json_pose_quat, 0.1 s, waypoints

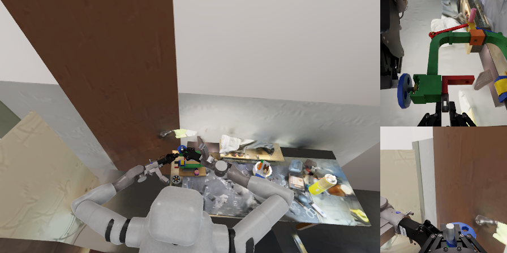R 467 34 300, 43 90 -7, 90 -43 -1, 13. L 481 75 211, 57 -82 -2, -1 2 -100, 12. Camera -102 -39 1193, 65 4 -76, 8 -100 2
{"right": {"position": [0.467, 0.034, 0.300], "rotation": [0.367, -0.619, -0.387, -0.577], "gripper": 0.013}, "left": {"position": [0.481, 0.075, 0.211], "rotation": [0.211, -0.214, 0.681, -0.668], "gripper": 0.012}}

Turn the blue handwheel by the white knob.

{"right": {"position": [0.467, 0.039, 0.301], "rotation": [0.363, -0.621, -0.383, -0.580], "gripper": 0.010}, "left": {"rotation": [0.210, -0.214, 0.682, -0.667], "gripper": 0.000}}
